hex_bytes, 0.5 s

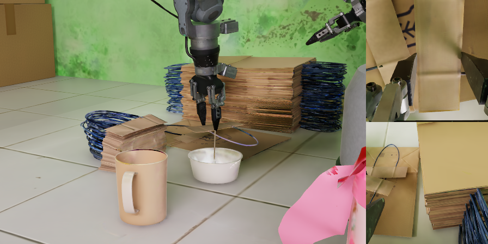R 321 106 1273, -69 57 44, 54 0 84, 101. L 64 292 1194, 8 99 12, 60 5 -80, 43. Camera 341, 0 23 97, 100 0 0

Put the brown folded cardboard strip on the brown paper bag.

80080080080080080000085E7F48B77F8831647ADF
